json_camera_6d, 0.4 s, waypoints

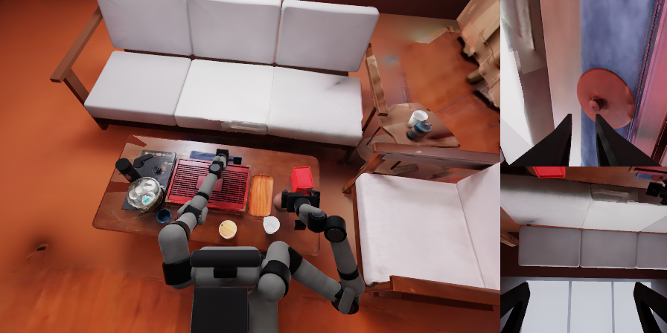R 181 97 997, 0 -40 91, -100 0 0, 89. L -151 -57 1516, 6 -15 99, -12 98 16, 20. Camera 1374, 2 -47 -88
{"right": {"position": [0.181, 0.097, 0.997], "rotation": [-0.001, 0.915, 0.404, -1.000, 0.001, -0.005], "gripper": 0.089}, "left": {"position": [-0.151, -0.057, 1.516], "rotation": [0.991, 0.128, -0.036, -0.121, 0.980, 0.160], "gripper": 0.020}}

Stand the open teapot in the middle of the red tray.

{"right": {"position": [0.181, 0.097, 0.997], "rotation": [-0.001, 0.915, 0.404, -1.000, 0.001, -0.005], "gripper": 0.089}, "left": {"position": [-0.183, -0.026, 1.449], "rotation": [0.990, 0.138, -0.036, -0.137, 0.990, 0.040], "gripper": 0.045}}
